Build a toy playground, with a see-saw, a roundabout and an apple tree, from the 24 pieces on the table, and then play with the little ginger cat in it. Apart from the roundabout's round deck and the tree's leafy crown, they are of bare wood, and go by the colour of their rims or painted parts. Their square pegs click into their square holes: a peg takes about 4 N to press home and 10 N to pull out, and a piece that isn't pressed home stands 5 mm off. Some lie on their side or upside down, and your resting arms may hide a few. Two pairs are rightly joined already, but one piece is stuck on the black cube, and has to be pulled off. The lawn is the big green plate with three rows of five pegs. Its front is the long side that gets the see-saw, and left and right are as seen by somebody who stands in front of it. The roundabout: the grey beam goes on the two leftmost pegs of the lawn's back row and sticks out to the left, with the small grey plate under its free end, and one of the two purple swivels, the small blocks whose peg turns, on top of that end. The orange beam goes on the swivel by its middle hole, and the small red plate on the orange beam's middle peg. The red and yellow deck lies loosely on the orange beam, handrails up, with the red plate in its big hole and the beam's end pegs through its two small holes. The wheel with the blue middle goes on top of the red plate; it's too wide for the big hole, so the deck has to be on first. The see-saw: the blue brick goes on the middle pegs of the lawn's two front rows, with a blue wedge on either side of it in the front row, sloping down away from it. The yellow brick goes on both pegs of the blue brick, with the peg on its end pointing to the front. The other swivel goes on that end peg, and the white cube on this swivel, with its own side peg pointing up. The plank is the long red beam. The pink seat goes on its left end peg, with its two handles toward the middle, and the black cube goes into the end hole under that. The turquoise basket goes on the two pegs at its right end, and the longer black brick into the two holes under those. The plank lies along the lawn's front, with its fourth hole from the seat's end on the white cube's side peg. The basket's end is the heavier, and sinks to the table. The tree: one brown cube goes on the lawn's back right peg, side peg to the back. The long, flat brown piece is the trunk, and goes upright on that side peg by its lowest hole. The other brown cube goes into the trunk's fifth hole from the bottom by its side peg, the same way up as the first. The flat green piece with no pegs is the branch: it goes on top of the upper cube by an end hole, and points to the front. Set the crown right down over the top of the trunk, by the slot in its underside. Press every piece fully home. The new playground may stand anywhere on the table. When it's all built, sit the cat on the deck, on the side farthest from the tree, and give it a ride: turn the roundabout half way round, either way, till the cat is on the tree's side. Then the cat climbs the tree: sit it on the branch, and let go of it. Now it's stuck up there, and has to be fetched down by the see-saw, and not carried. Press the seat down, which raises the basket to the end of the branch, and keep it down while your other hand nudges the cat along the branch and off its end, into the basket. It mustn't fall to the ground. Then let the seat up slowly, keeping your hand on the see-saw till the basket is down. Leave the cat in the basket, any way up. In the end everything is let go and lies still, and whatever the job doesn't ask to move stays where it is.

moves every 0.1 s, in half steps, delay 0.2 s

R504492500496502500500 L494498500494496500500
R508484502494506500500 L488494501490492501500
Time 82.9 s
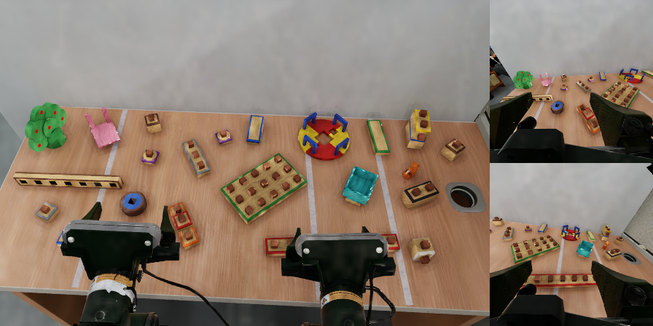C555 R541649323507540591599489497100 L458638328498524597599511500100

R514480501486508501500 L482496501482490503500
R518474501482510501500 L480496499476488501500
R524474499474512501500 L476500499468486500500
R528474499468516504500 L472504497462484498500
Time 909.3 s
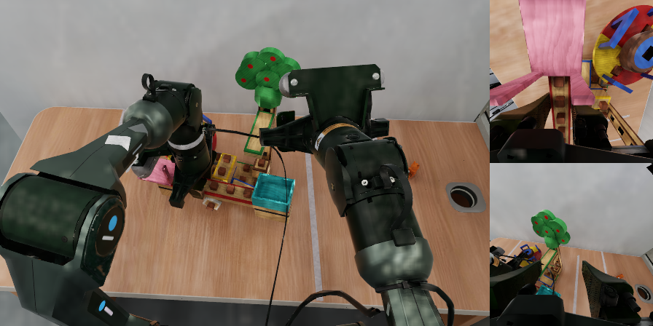C555 R528606349490557581599501512067 L484654347507600501529497596031

L490510503
L490508503
L490508503
L488498503
L488488503
L488480503
L488472503
L490474501
L494478500
L498482498
L500484498
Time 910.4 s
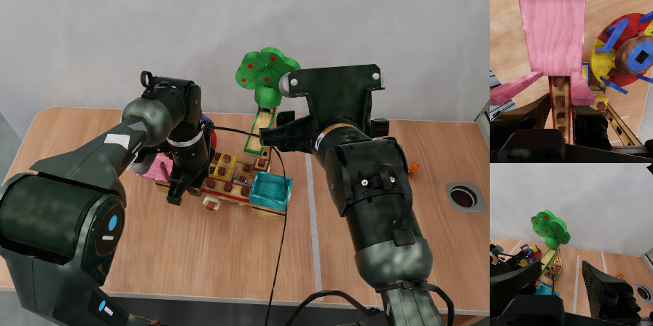C555 R528606349490557581599501512067 L482652348505600502529497596031

L500484498
L500484498
L500486498
L500490498
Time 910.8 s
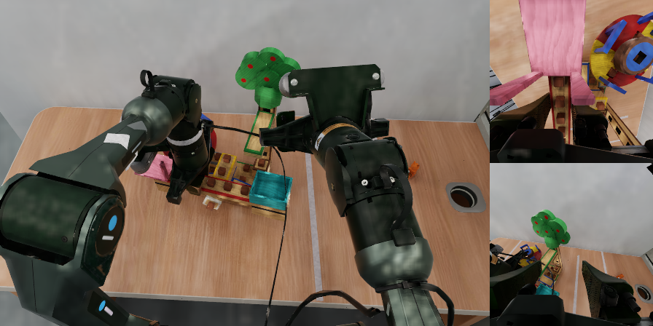C555 R528606349490557581599501512067 L482651348505600501529498596031

L500494498
L500494500
hold
hold
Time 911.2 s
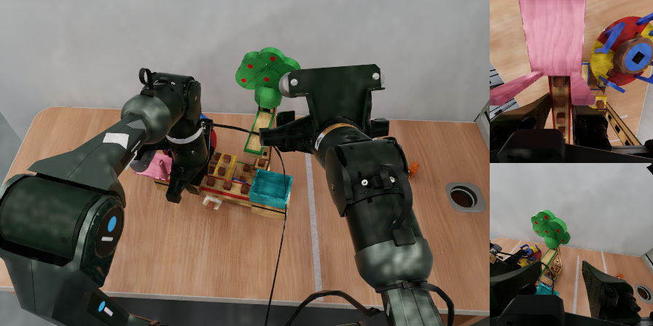C555 R528606349490557581599501512067 L482651348505600501529498596031

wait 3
L502506500502500502490
L502512500504502504490
L502512500
L504510498
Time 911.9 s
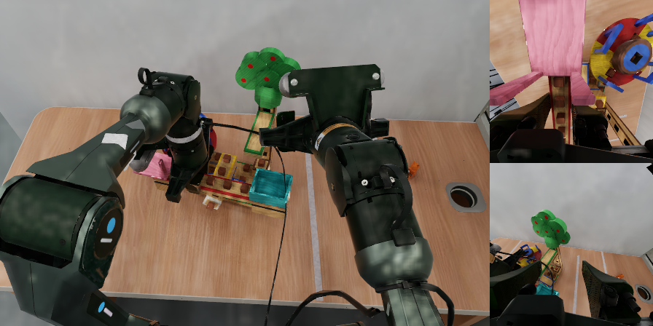C555 R528606349490557581599501512067 L482650348504600501528498596031

L506506500
L506506500
L504506500
L504506500
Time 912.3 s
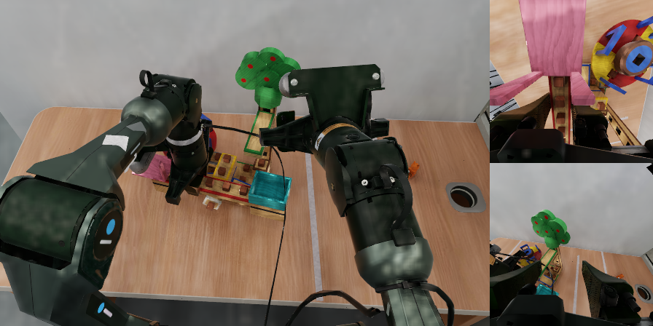C555 R528606349490557581599501512067 L482651348503600501528498596031

L504504502
hold
hold
hold
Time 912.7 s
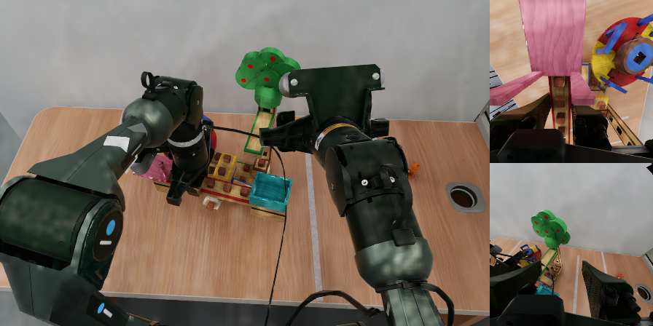C555 R528606349490557581599501512067 L482651348503600502529497596031

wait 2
L500504500
L502508500
L502510500
L502512500
L500516500
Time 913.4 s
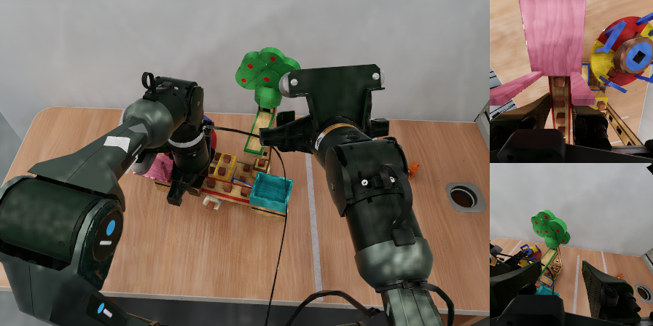C555 R528606349490557581599501512067 L483652348503600503529496596031

L500520500
L500518500
L500516500
L498514502
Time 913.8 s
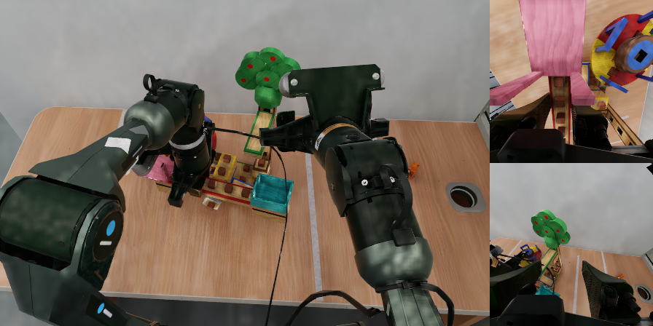C555 R528606349490557581599501512067 L483653348503600503530496595031

L498514502
L498514502
L498514502
L498514502
L496512502
L496510502
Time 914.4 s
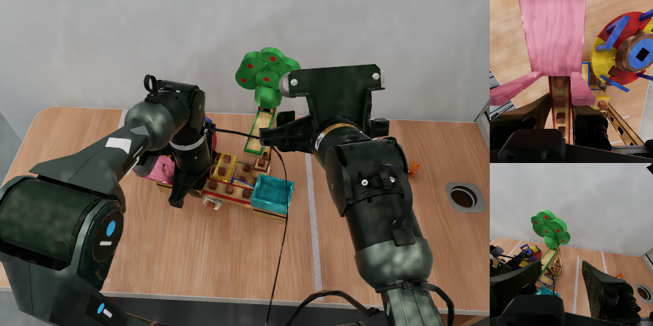C555 R528606349490557581599501512067 L483653348504600503530496595031

L494508502
L492506502
L490506503
L490506503
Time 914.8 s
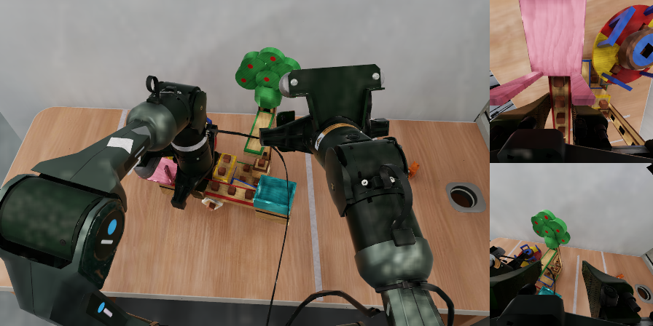C555 R528606349490557581599501512067 L485654347505600502529496596031

L490506505
L490504505
L490504505
L488504505
L488504505
L488508503
L486512503498500506490
L486514501498500506490
L484518501496500508490
L484518501496500508490
L484518499496500508490
L484518501496500508490
L484518501496500506490
L484518501496500506490
L484518501496500506490
L486512501498500506490
L488506503
L490510505500500504490
L490514505
L490514505
L490512505
L490512505
L490512505
L490512505
L490512505
L490512505
L490512505
L490514505
L490512505
L490512505
L490512505
L490512505
L486512503
L484510501496500506490
L484516499496500508490
L484520499496502508490
L482522499494500508490
L482522497494500508490
L482522499494502508490
L482522499494502508490
L482522499496500508490
L482520499496502508490
L486514501496500506490
L488508503498500504490
L488510503
L490514505500500504490
L490514505
L490512505
L490512505
L490512505
L490514505
L490514505
L490512505
L490512505
L490514505
L490514505
L490512505
L490512505
L490514505
R496474504508500502486 L488490503
R492446506516498503486 L488468503
R486420509522498509492 L486462503
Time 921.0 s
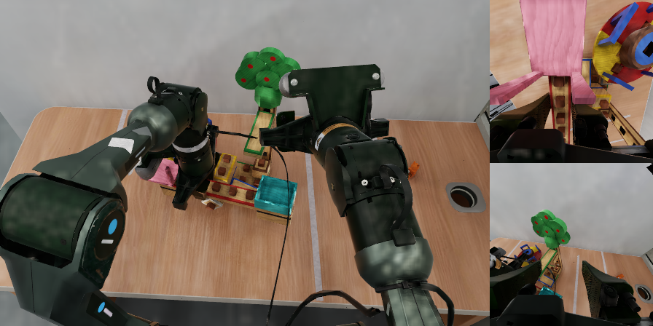C555 R528606349490557581599501512061 L485654347505600502529496596031

R484400509529498511500 L482456501502498504490
R484416507525498511500 L488458499
R480428501523496513500 L480454493508498498490
R476432497523496515500 L469448490512498495490
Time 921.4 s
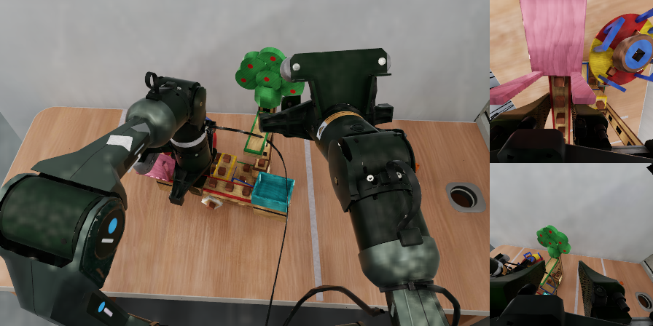C555 R527596351488548587599502512054 L483652349503600503529496596031

R468440492521492521500 L447442485518496497490
R463444486521492525500 L433446475520498499490
R471458487517494519500 L449458477514498499490
R465474484513492523500 L445462473514500501490
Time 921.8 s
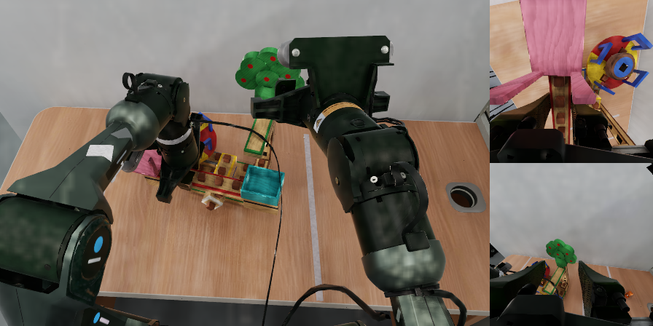C555 R523589351482540590598510515054 L476646347504599511526488596031

R457490480512490529500 L436464469516498501490
R463496484509490524500 L447468475514500501490
R457504478506488532500 L444470471516498503490
R451512475504486536500 L440472465518498505490
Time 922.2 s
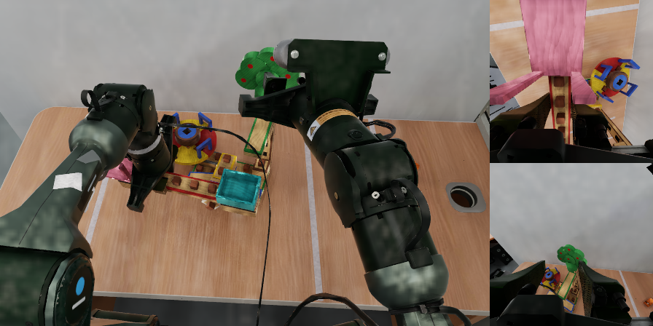C555 R517588349473532591596521520054 L465643343502599517523483596031

R461510478504490530500 L454476470514498505490
R463514478502492530500 L452478464514500507490
R467516476500492530500 L448480459517498509490
R467520476499492528500 L442480455517498511490
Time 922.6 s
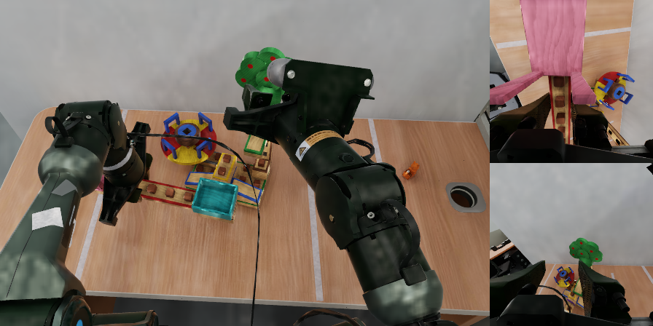C555 R510592346464528589589537525054 L457641339499597523522478595031

R469526476497492528500 L443484447517496513490
R467530474496492532500 L443486443517496517490
R469530474496492532500 L447488443515496517490
R471538474494492534500 L451492436513496521490
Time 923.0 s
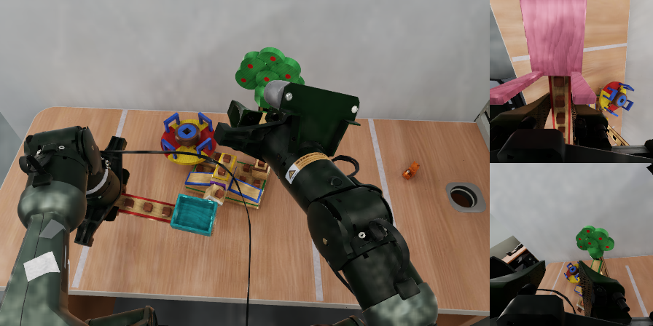C555 R505598343457525587582550527054 L447641330492595530520472594031

R471544474490494535500 L452494432513496523490
R477536477492494530500 L463494442513496521490
R477546477488496531500 L472494453511498519490
R479554475484496533500 L480494461509498518490
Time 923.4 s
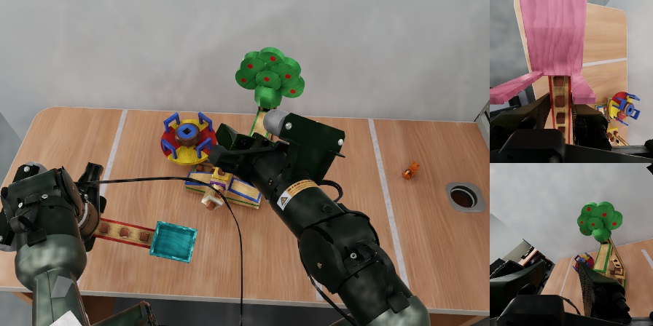C555 R501607339450523583572565525054 L439643319480592534519469593031

R483548479485498529500 L486492471509498514490
R485554483483500523500 L493488484507500510490
R483560487481502521500 L500486496506502506490
R483566489479502519500 L504484504506502504490
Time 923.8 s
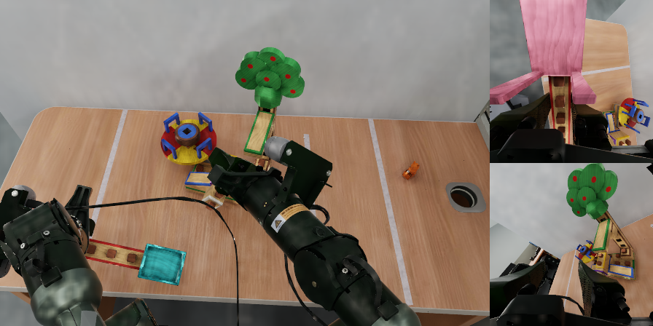C555 R498617336446524581562577518054 L436644313473589536520469593031

R484574497475504511500 L504484504506502502490
R482580503472504503500 L504484504506500502490
R482578507474504499500 L504484504506500502490
R483580511474504493500 L502486504
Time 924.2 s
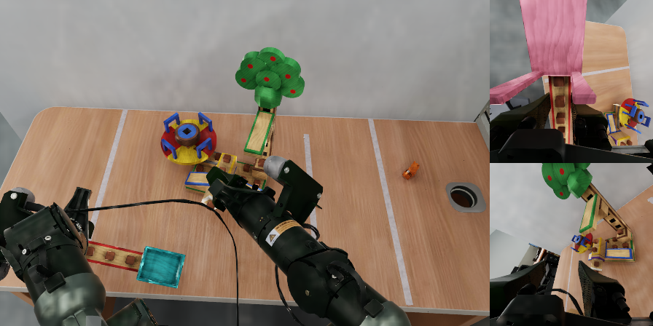C555 R495629335446531578556582506054 L436644313472589536521469593031

R483578515474504491500 L502490502
R483570515475502489500 L502494502
R485558513479502489500 L502496500
R487542511487498491500
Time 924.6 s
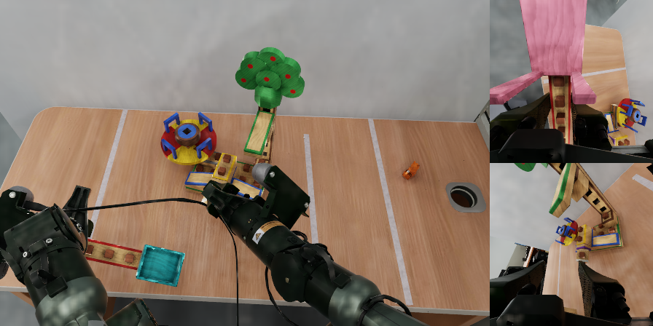C555 R493644336450547573560579490054 L436642314471588538521467592031

R487528513492498492500
R487518513494498494500
R487510511498498494500
R489508511498498496500
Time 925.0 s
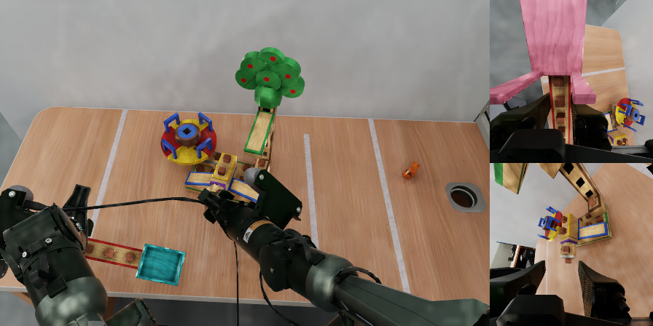C555 R492652337454557568565574482054 L436642314471588538521467592031

R490508509498498496500
R490506509
R490506507498498498500
R490504507
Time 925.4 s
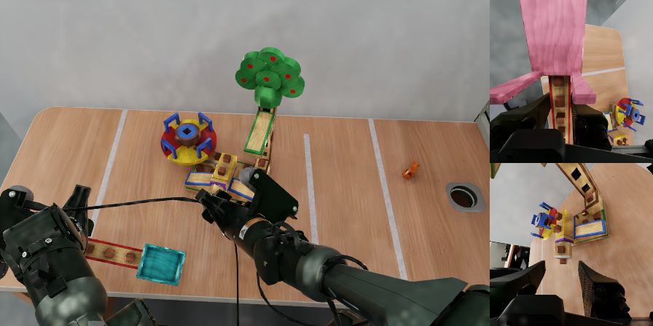C555 R492655338456561566567571480054 L436642314472588538521467592031

R490500507
R490494507
R490490507
R492490506
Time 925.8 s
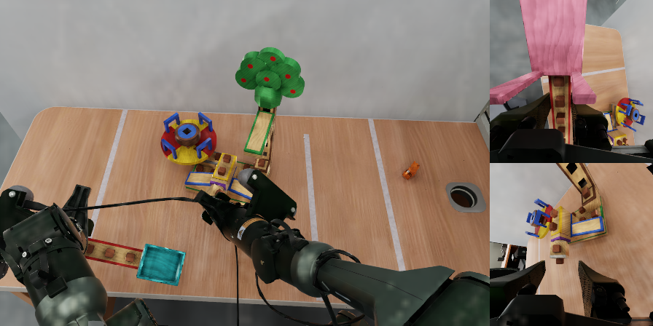C555 R492657338456562565568570478054 L436642314472588538521467592031

R492490506
R492488506
R494490504
R496494502
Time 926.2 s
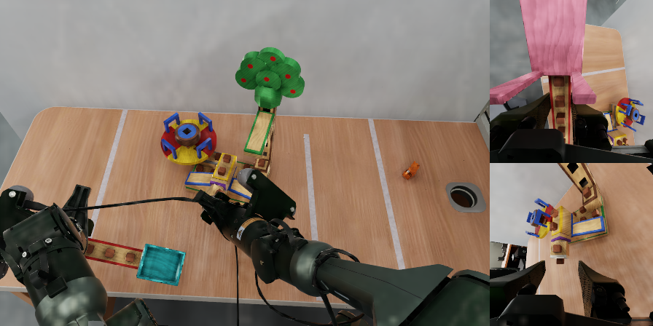C555 R491657338456562565568570479054 L436642314472588538521467592031

hold
hold
hold
hold
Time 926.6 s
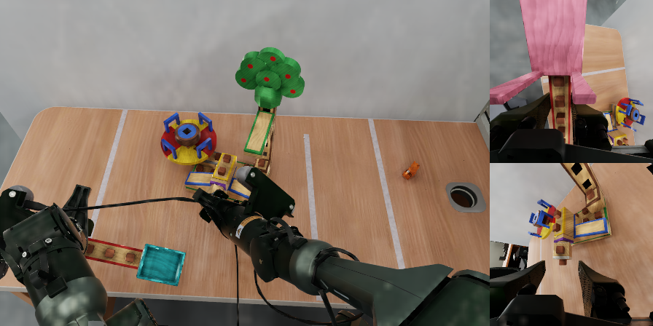C555 R491656339455561565568571480054 L436642314472588538521467592031

R495510510498500492500
R491518522497498486500
R493518518497498488500
R491520517498498494500
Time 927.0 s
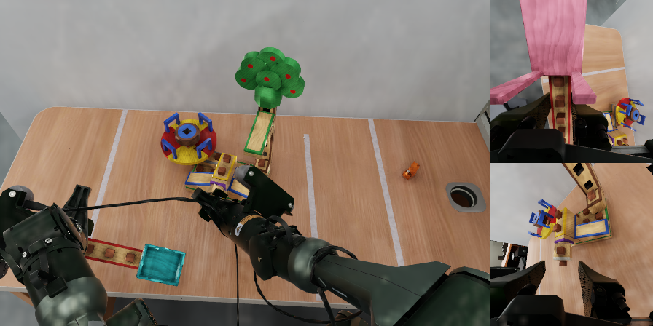C555 R490657341457563565570569480054 L436642314472588538521467592031

R491522517
R489520519
R493512514
R495510512
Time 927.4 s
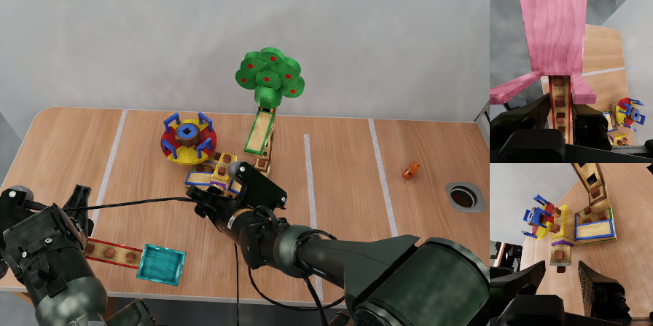C555 R488660343458565564572566480054 L436642314472588538521467592031

R495510512
R497512512
R498508508
R500504504
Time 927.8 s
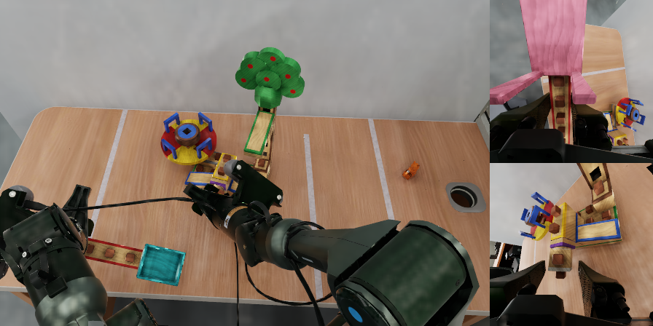C555 R487661345458564564572566481054 L436642314472588538521467592031

R502502502500502500460
R502502502500502500460
R502502500500502500460
R502502500500502500469
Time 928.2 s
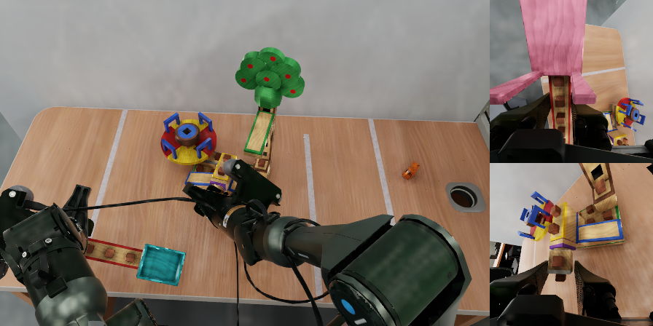C555 R487662345458564564573566481032 L436642314472588538521467592031

R502502500500502500469
R502502500500502500469
R502502498498500492490
R500502496493500484490
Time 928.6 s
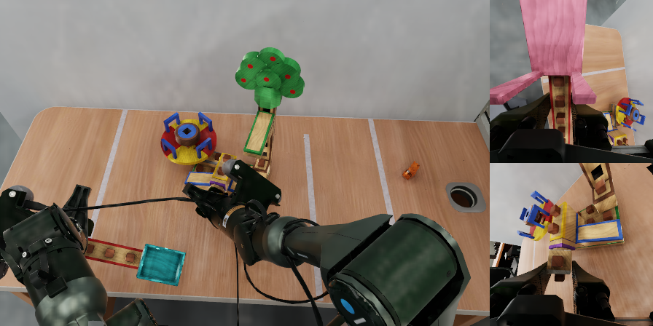C555 R487662345458564564573566481032 L436642314472588538521467592031

R502504498493502478490
R502504496491500478490
R502502498491500478490
R502504496491498480490
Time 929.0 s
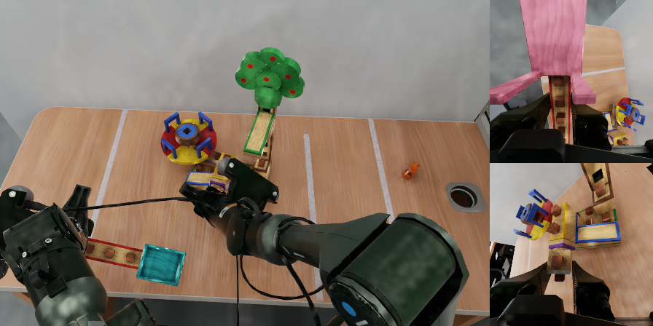C555 R487662345465569563578558479032 L436642314472588538521467592031

R502506496495498476490
R502506496499498484490
R500504498499500490490
R500504498
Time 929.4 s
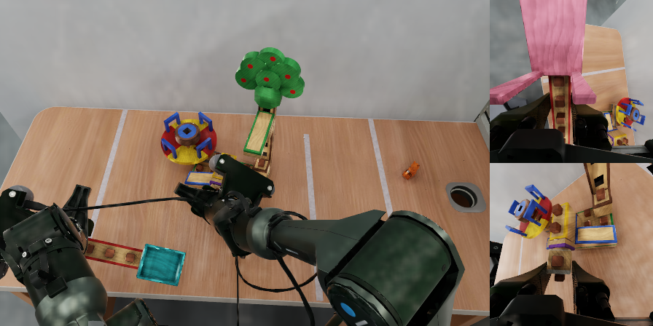C555 R487662345473574561584549478032 L436642314472588538521467592031

hold
hold
hold
hold
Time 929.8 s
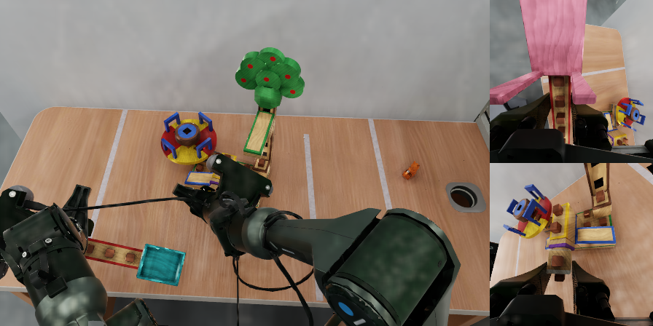C555 R487662345474575561585548478032 L436642314472588538521467592031

hold
hold
hold
R498502498500498500527 L492498502496508504490
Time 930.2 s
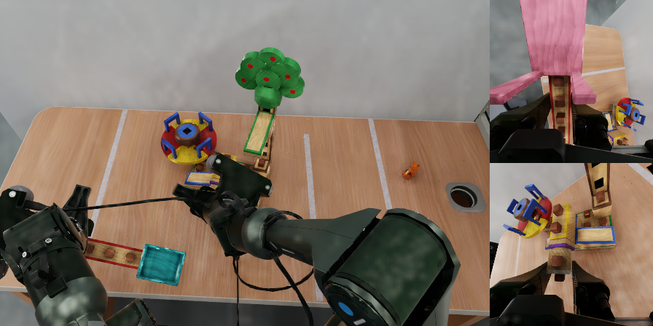C555 R487662345474575561585547478032 L436642314472588538521467592031

R498502498500498500527 L482494503492514508490
R500502498498500500523 L470486506489522515490
R498498500500498502505 L462480506485528519490
R505480486506496506500 L454476506481532521490
R510462469513492511500 L452474505479534521490
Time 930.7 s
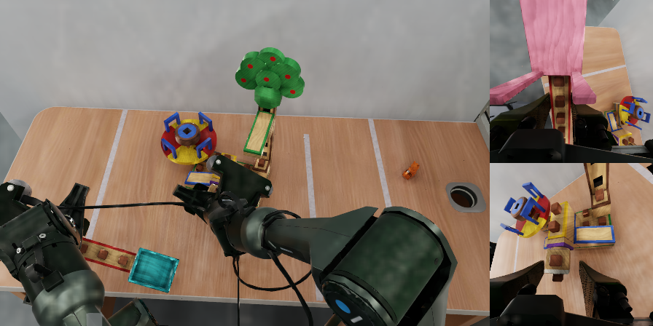C555 R488663345475575561585547477057 L432640314469588537532473591031

R514450457515490515500 L450478503479534521490
R514444455515490517500 L448482499477536523490
R504444460517486515500 L450496493473538523490
R498444464519484515500 L451506489469542528490
